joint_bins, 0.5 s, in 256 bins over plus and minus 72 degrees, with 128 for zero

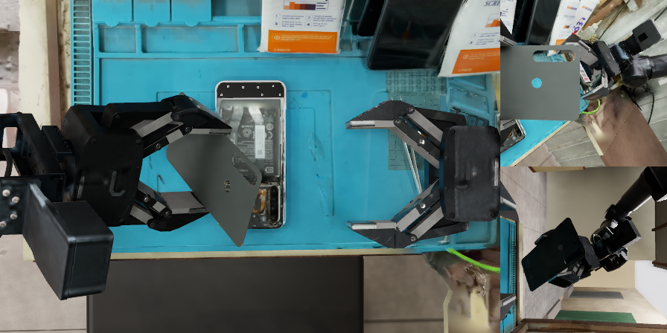R joints -51 -70 109 -106 -50 -47 33, 255 -99 144, -1 100 0, 100 1 -1, 81. L joints -30 67 -63 -135 14 6 -33, 266 23 146, 0 -87 -50, -87 24 -42, 70. Camera 269 14 714, -1 -5 -100, -1 -100 5

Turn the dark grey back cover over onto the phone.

128 128 128 128 128 128 128 195 106 112 114 122 83 145 88 151
